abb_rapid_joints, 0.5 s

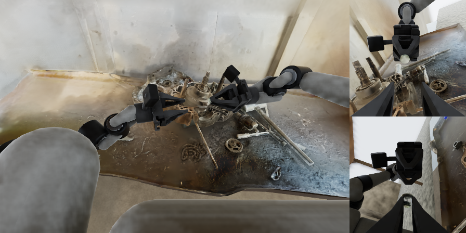R joints -49 46 -52 -81 80 51 -78, 461 -56 213, -23 97 3, 35 11 -93, 10. L joints 2 65 -19 -130 29 -23 -38, 434 37 212, 23 -97 0, -90 -21 -37, 32. Torso joints 708. Base. Camera 62 58 550, 70 0 -72, 1 -100 0
T_ROB_R: MoveAbsJ [-48.6,46.1,-52.0,-81.3,79.8,51.3,-77.7], vmax, fine, tool0;
T_ROB_R: g_MoveTo 9.7;
T_ROB_L: MoveAbsJ [2.3,64.8,-18.6,-130.4,28.8,-22.6,-37.7], vmax, fine, tool0;
T_ROB_L: g_MoveTo 31.8;
Set_torso [708.2];
Set_base [0.0,0.0,0.0];

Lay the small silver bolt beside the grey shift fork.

T_ROB_R: MoveAbsJ [-47.2,44.1,-52.6,-84.3,84.4,50.3,-71.5], vmax, fine, tool0;
T_ROB_R: g_MoveTo 0.0;
T_ROB_L: MoveAbsJ [2.3,64.8,-18.6,-130.3,28.5,-22.8,-37.4], vmax, fine, tool0;
T_ROB_L: g_MoveTo 31.5;
